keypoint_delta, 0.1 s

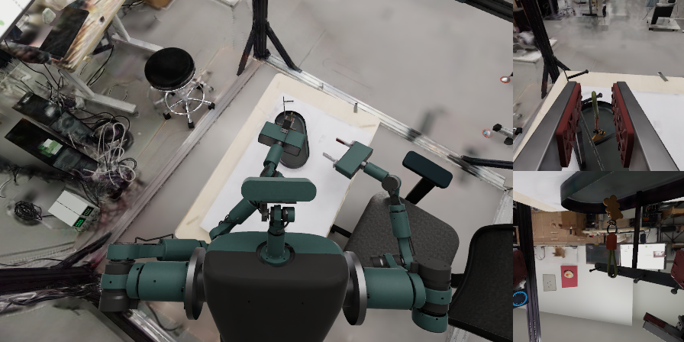R 314 1060 471, -71 29 65, -68 -1 -73, 85. L 115 905 516, 33 35 88, 93 4 -36, 18. Camera 1185, -1 95 33, 100 1 0

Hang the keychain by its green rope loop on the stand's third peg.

done
